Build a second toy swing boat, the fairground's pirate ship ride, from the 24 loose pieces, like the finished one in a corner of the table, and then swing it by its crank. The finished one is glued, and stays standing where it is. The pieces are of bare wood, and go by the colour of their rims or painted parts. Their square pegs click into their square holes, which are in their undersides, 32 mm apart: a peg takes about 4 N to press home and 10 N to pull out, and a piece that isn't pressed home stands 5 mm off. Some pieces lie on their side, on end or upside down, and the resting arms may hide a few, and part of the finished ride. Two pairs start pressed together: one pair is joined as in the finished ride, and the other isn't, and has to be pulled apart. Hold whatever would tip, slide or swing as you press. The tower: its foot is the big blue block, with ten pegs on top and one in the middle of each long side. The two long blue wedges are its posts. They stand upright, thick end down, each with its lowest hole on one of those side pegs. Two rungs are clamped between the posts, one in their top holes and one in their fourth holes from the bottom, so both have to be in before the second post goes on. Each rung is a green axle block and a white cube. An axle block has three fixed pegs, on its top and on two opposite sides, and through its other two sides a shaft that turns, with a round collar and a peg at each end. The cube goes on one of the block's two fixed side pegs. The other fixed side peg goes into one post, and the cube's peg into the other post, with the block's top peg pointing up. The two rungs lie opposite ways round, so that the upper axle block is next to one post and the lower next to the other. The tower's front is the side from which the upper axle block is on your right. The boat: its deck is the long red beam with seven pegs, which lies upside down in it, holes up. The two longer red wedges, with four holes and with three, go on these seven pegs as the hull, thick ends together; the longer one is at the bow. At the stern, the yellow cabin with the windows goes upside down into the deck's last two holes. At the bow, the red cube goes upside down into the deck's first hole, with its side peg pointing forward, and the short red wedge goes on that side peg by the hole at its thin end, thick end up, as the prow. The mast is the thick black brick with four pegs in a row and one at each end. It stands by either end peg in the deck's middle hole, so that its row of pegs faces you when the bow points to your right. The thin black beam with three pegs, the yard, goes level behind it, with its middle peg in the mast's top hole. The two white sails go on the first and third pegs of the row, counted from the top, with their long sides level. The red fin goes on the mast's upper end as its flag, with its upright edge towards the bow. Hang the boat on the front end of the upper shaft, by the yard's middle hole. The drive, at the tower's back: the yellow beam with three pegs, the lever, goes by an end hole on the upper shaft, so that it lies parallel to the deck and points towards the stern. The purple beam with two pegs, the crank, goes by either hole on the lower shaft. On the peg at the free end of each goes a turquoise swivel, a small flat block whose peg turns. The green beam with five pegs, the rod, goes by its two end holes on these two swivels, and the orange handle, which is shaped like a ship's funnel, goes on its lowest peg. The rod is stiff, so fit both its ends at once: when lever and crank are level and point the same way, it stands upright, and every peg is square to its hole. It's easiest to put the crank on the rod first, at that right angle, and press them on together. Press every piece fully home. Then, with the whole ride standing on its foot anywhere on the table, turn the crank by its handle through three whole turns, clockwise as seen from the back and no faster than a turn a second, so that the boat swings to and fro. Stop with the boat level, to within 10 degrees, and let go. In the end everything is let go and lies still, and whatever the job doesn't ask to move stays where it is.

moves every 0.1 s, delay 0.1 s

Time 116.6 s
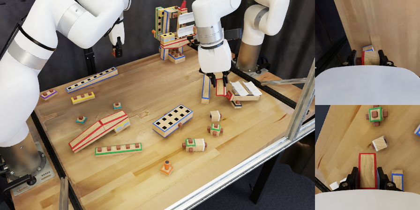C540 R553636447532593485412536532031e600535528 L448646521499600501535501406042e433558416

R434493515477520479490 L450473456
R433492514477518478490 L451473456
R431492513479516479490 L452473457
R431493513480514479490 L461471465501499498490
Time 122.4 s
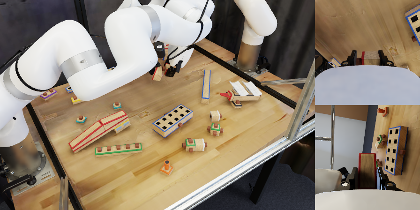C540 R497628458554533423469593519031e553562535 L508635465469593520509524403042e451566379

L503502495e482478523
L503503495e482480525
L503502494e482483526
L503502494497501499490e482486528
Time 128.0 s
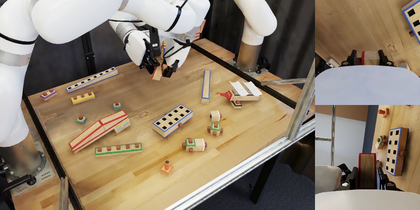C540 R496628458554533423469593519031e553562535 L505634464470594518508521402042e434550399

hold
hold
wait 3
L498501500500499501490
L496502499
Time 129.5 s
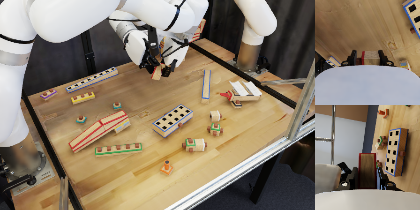C540 R496627458553534422469593519031e553561535 L503634464469594517507521402042e433549399

R502502500 L494501500
R503503500 L495501500
R503503500 L496502500
R503503501 L496502501
R503503501 L495502501
R503503500 L495501500
R503503500 L496501500
R503503500 L496501500
R503503500 L495502501
R503503500 L494502502501500501490
R503503500 L494502502
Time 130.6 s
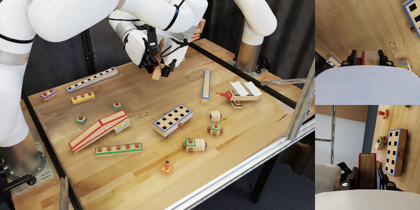C540 R496627458553534422468593519031e553561535 L502634464469593518507521402042e433549399

R503502499 L500500500500500500490
R503502499
R503502500
R503502500
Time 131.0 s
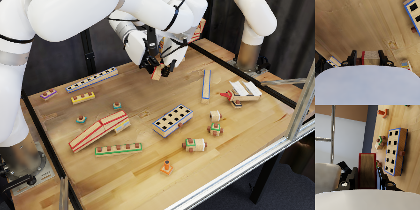C540 R496628458553534422469593519031e553562535 L502634464469593518507521403042e433549399

R503502500
R502502500 L500502500
R502502499 L501504498499498499490
R502501499 L500504498499498499519
L499502499500499500519
L498501499500500501517
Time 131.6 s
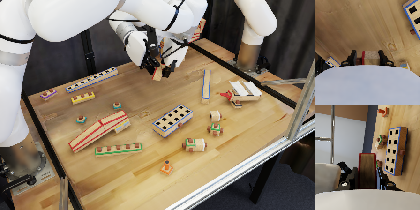C540 R497628458554533423469593519031e553562535 L503634464470594517509521403049e433549399

L500501499500500501505
hold
L500502499
L500501498
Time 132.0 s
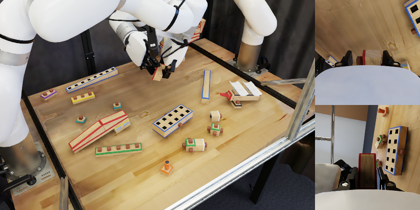C540 R497628458554533423469593519031e553562535 L503634464470594517509521403060e433549399

L500501498
L500501498
L503491497
L507481495
L505476486499501498500
L500476477
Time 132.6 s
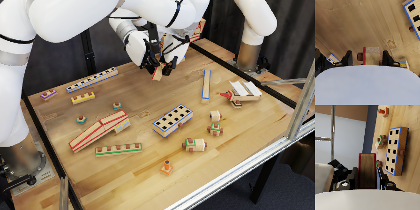C540 R496628458554533423469593519031e553561535 L503629463469594517509521403060e432548398

R501507502500498507490 L486481458498500497500
R501512503500496514490 L476488445498500496500
R501514504501491524490 L467492437496501495500
R501517504502486533490 L466495437495502495500
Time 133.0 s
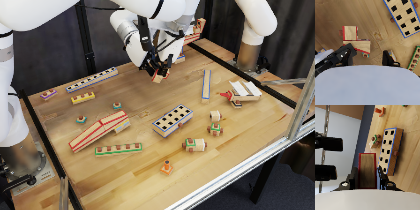C540 R497632459552542426453587517031e555559534 L498621446476596515511518402060e418540392

R502515503503483535490 L465494437495501495500
R503514503504481534490 L466494437495501494500
R503514503505478533490 L467493438495501493500
R504514503506476532490 L466494438496501493500
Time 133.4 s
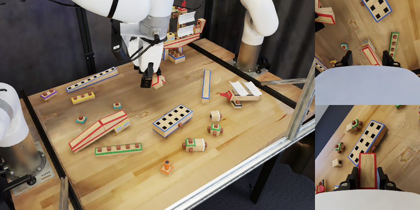C540 R496640462540570441413550501031e563552530 L485617421486599508513510401060e394534385

R504514503508474529490 L466494438496502494500
R505515503509473527490 L466493438496502494500
R504518503510472525490 L468493441497501495500
R505522504511472522490 L469493442498502495500
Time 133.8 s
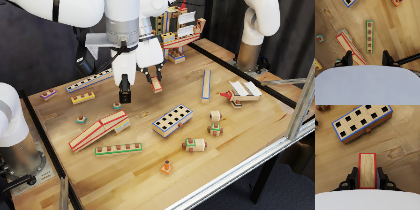C540 R496646464522591465406510467031e571546527 L472613396496600502513503401060e370536382

R505525502508480514490 L476495456498502497500
R505526501505489507490 L482497469
R503526502503495502490 L491500485
R503525501 L497500494
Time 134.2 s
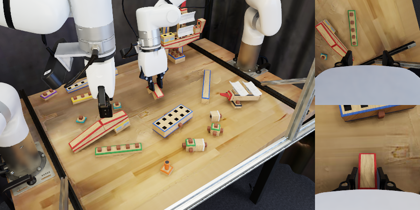C540 R497656464511597479417498445031e574545524 L463611380500600500512500401060e357541381

R500518501 L499501499
R500512500
R500505500
hold
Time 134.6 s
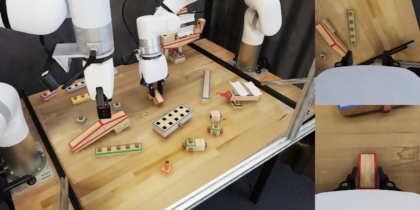C540 R497663464512597480417499444031e571547523 L463610379499600500512500401060e356541381

R500500500500500500515
R500500500500500500515
R499500500500500500513
R499500500500500500505
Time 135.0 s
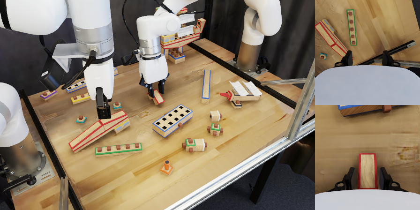C540 R497663464512597480417499444042e571547523 L463611379499600500512500401060e356541381

hold
hold
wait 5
R499491502
R498482504
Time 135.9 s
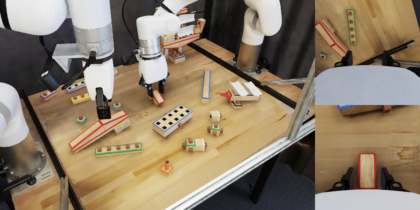C540 R498662465513597480417499444045e571547523 L463611379499600500512500401060e356541381

R496480504504500504500
R496485503509500507500
R501495498518499513500
R502502497527498518500
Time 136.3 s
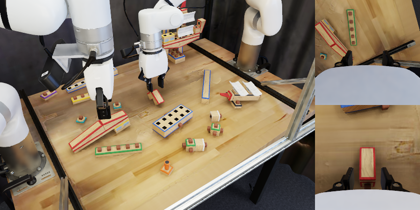C540 R496656467504600491417499444045e575545522 L463611379499600500512500401060e356541381

R506504494523497514500
R503504495516498510500
R499503501508500505512
R501501498502499501512
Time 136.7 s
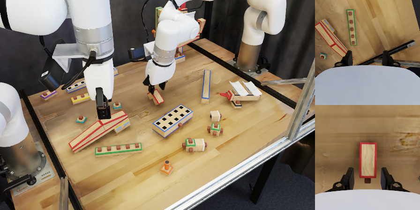C540 R497658465485597520419500442046e578546515 L463611379499600500512500401060e356541381

R499500501500500500509
hold
hold
hold
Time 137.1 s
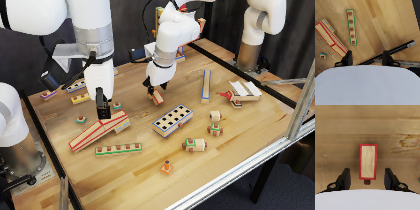C540 R497658465485597521419500442056e578546514 L463611379499600500512500401060e356541381

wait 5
R499510503
R497521505
R498527508
R498525508
R498518506
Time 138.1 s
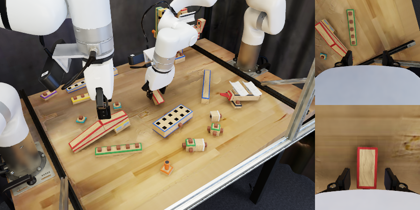C540 R496665466485597521419500441056e576548513 L463611379499600500512500401060e356541381

R499512504501501500500
R500506502501501500460
R500502501500500500460
R499500500500500500460
